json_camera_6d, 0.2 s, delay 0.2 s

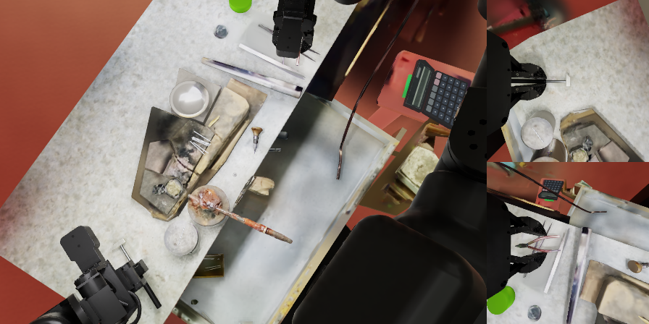R 124 -296 924, 8 22 97, -98 -15 12, 43. L -243 245 814, -7 10 99, 81 -57 12, 12. Camera 875, 0 -20 -98
{"right": {"position": [0.124, -0.296, 0.924], "rotation": [-0.173, 0.963, -0.206, -0.982, -0.152, 0.115], "gripper": 0.043}, "left": {"position": [-0.243, 0.245, 0.814], "rotation": [-0.578, -0.815, 0.038, 0.813, -0.570, 0.118], "gripper": 0.012}}

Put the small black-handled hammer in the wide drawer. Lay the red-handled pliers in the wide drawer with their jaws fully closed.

{"right": {"position": [0.139, -0.295, 0.876], "rotation": [-0.173, 0.964, -0.201, -0.982, -0.154, 0.105], "gripper": 0.000}, "left": {"position": [-0.230, 0.247, 0.767], "rotation": [-0.579, -0.814, 0.031, 0.811, -0.572, 0.124], "gripper": 0.000}}
